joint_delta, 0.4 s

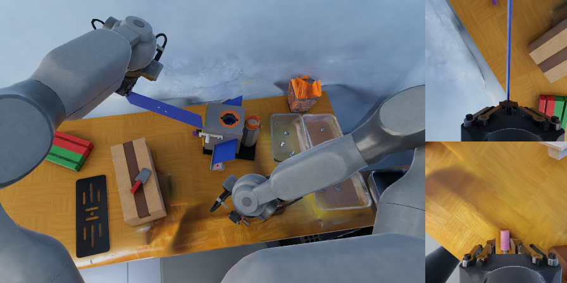R joints 43 62 -105 123 143 -24 44, 293 -73 35, 5 4 -100, 66 -75 0, 29. L joints 108 80 -56 -76 -40 7 57, 630 218 299, 28 24 -93, -87 47 -14, 3. Camera 103 34 990, 44 -6 -90, -13 -99 0

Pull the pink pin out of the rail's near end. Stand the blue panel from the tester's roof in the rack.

R609475456562319435405501 L520388523507604417498497
